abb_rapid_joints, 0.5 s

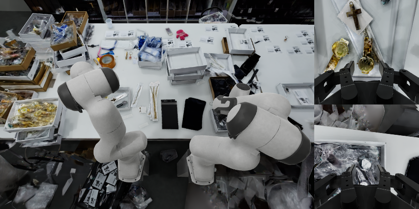R joints -8 -15 -25 -167 -22 143 114, 250 -394 94, -19 -3 -98, -14 99 0, 43. L joints 20 18 14 -140 -11 157 81, 392 512 39, 0 0 -100, -99 -14 0, 50. Camera -164 43 1113, 45 2 -89, 3 -100 -1
T_ROB_R: MoveAbsJ [-8.1,-15.1,-24.9,-166.8,-22.0,142.5,113.9], vmax, fine, tool0;
T_ROB_R: g_MoveTo 42.5;
T_ROB_L: MoveAbsJ [19.7,17.6,14.5,-140.3,-11.2,156.8,80.9], vmax, fine, tool0;
T_ROB_L: g_MoveTo 50.0;

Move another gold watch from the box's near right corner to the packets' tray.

T_ROB_R: MoveAbsJ [-8.0,-7.8,-26.5,-167.1,-20.9,149.7,115.2], vmax, fine, tool0;
T_ROB_R: g_MoveTo 48.7;
T_ROB_L: MoveAbsJ [17.6,8.4,18.1,-141.1,-4.9,148.8,76.7], vmax, fine, tool0;
